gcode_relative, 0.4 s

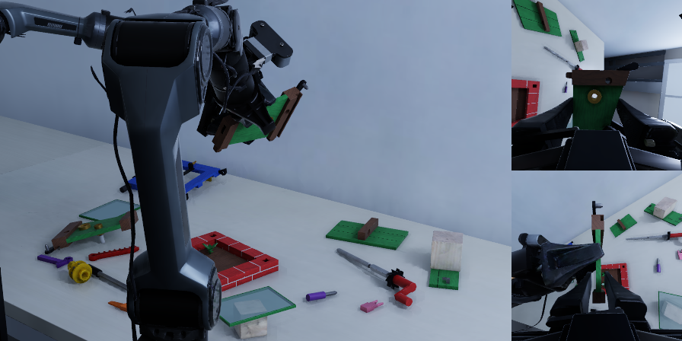R 335 -119 283, 66 33 -68, -11 -85 -52, 23. L 376 -106 267, 24 -83 -50, -3 -52 85, 77. Camera -577 -894 577, 73 61 -31, 64 -77 0

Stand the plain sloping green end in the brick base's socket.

T1 G91 G1 X0.1 Y-0.6 Z-0.5 A0.0 B0.0 C0.0 S0.0
T2 G91 G1 X0.0 Y0.0 Z0.0 A0.0 B0.0 C0.0 S40.9
